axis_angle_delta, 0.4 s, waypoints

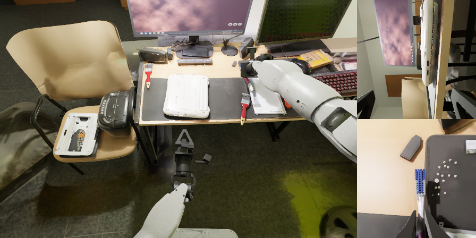R 886 -265 34, 64 5 -77, 8 -100 0, 10. L 491 52 44, 100 -3 4, 4 5 -100, 89. Base. Camera 162 63 686, 54 2 -84, 2 -100 -1

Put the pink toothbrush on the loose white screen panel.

right position: 0.5 -0.1 1.4; rotation: 0.23 -0.97 -0.05 0.9; gripper: 0.0
left position: 0.0 0.0 0.0; gripper: 9.0
base: 0.0 0.0 0.0
